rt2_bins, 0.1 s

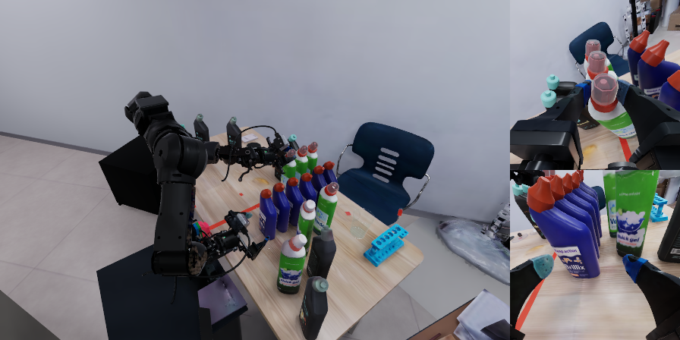R 198 -185 127, 99 5 -15, 2 -98 -18, 93. L 460 -32 239, 97 -11 -21, -19 -89 -41, 31. Camera -120 -639 784, 44 66 -60, 83 -55 0

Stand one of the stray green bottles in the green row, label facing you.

0 128 128 128 128 128 128 0 128 128 129 128 128 128 255
